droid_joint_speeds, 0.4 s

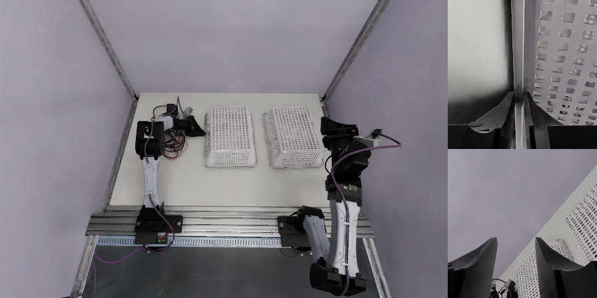R joints -11 36 49 -13 0 58, 276 -329 377, 98 -20 0, -10 -52 -85, 40. L joints -1 142 98 -20 58 -25, 480 147 14, 22 -85 -47, 4 -47 88, 10. Camera -174 28 972, 50 0 -87, 1 -100 0

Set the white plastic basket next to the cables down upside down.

[-0.01, -0.04, 0.00, -0.04, 0.02, -0.03, 0.55, 0.01, -0.06, 0.12, -0.31, -0.17, 0.16, 0.72]
